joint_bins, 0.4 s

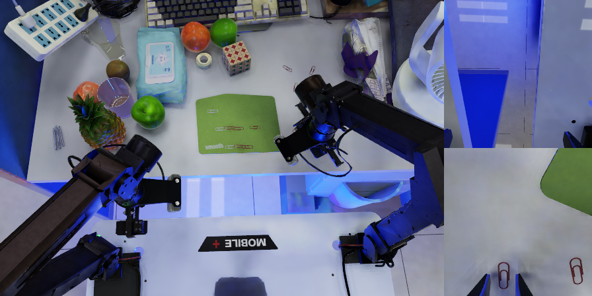R joints 24 96 55 -48 0 -91, 252 -197 15, -1 -1 -100, 91 41 -1, 20. L joints -36 63 43 -70 -1 56, 125 217 76, 0 1 -100, -100 3 0, 87. Camera -31 36 871, 32 -1 -95, -6 -100 -1

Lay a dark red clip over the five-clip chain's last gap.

129 129 126 132 128 127 36 128 128 128 128 128 128 254
